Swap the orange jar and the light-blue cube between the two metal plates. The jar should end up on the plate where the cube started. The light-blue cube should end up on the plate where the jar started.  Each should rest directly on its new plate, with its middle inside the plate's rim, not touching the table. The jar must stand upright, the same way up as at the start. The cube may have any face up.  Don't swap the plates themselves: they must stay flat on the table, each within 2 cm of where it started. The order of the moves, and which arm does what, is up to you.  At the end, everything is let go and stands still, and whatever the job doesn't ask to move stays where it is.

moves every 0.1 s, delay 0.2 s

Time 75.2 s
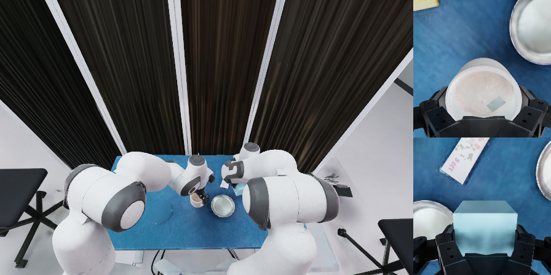C545 R556752399500600502595500531061e551616308 L497756377500600500575500433083e440619309

R539501538 L552503502
R539501539 L551504503
R539501539 L549505504
R539502539 L546509505
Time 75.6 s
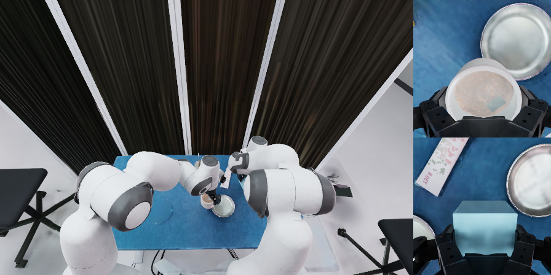C545 R565752408500600501595500531061e554619314 L510755376501600500575499433083e443621311

R540503539 L543513506
R535503535 L536514506
R534508534 L528521507
R531511532 L521524508
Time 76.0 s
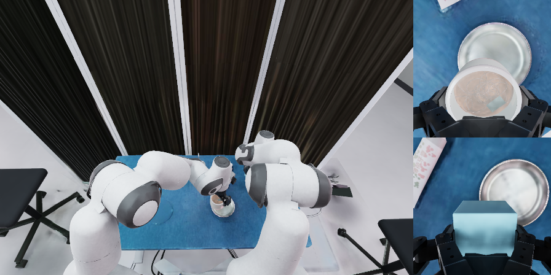C545 R575752418500600501595500531061e557623321 L522756374501600499575499433083e448624315

R525511526 L514522509
R519516520 L510522510
R514518515 L508521510
R510516511 L508518510
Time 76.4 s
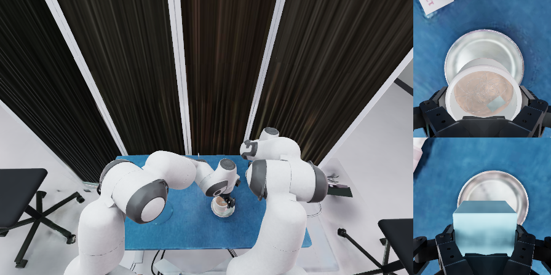C545 R583755425500600501595500531061e559628328 L527761374500600498575498434083e451628319

R507515509 L508518510503500500490
R506512508 L509517509503500499490
R505510508 L509517509503500499490
R505507508 L509514509503499499490
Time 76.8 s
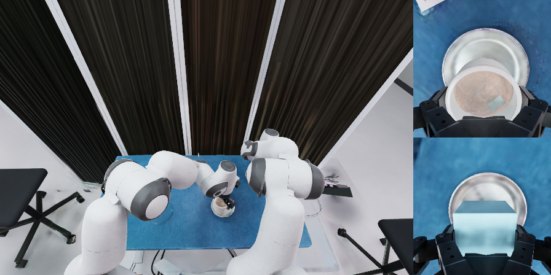C545 R585760427499600499595501531061e560632332 L526765374499600497575499433083e453630321

R505506508 L509510509504499499490
R505507507 L509507509504499499490
R505508507 L509505509504500499490
R505508507 L509505509503500499490
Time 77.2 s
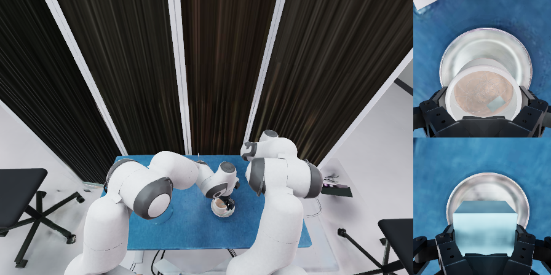C545 R585763427499600499595501531061e561633333 L526767374499600497575499434083e453631323

R505506507 L508505509503500499490
R505503507 L507505507
R504500507 L505505505
R504499508 L503503502
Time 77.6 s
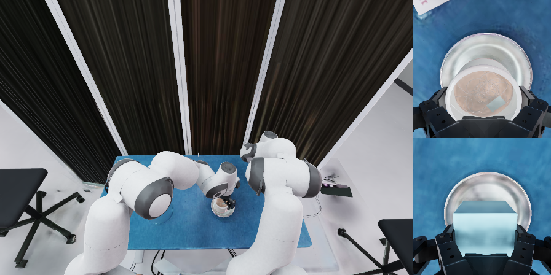C545 R585765427500600498595501531061e561634334 L528768375500600499575500434083e454632323

R503498506
R502499504
R501500502 L499498500
L499498500
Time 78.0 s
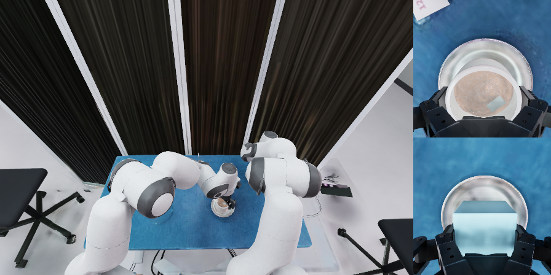C545 R586765428500600500595500531061e561635335 L529769376500600500575500434083e455633324

L499498500
L499499499
L499499499
L499499499
L499499499
L499499499
R501500499500500500524 L499499499500500500514
R501500499499500500524 L499499499
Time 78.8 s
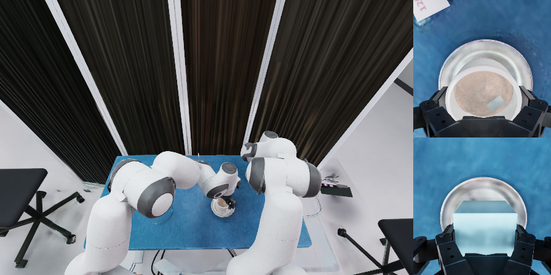C545 R586765429500600500595500531061e561635335 L529769377500600500575500434083e455633324

R500500499500500500524 L498499499
R500500500499500500518 L498499499
R500500500499500500509 L498499499
L498499499
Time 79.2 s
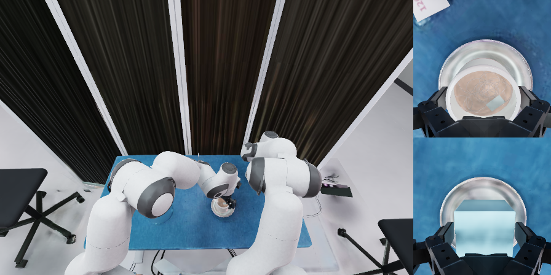C545 R586765429500600500595500530085e561635335 L529769377500600500575500434085e455633324

L498499499
L498500499
L498500498
L498500498
L498500499
hold
